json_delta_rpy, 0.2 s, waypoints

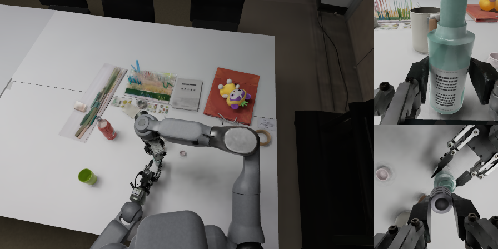R 447 86 185, 1 0 -100, -42 91 0, 26. L 456 98 70, 90 -41 -18, -41 -91 0, 41. Camera 47 -42 1238, 46 -3 -89, -9 -100 -2

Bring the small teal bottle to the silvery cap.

{"right": {"position": {"x": -0.9, "y": 0.4, "z": -10.8}, "rotation": {"roll": 0.0, "pitch": 0.1, "yaw": 0.0}, "grip": 0.17}, "left": {"position": {"x": -3.0, "y": -11.9, "z": -5.1}, "rotation": {"roll": 0.0, "pitch": 0.0, "yaw": -2.5}, "grip": 0.32}}
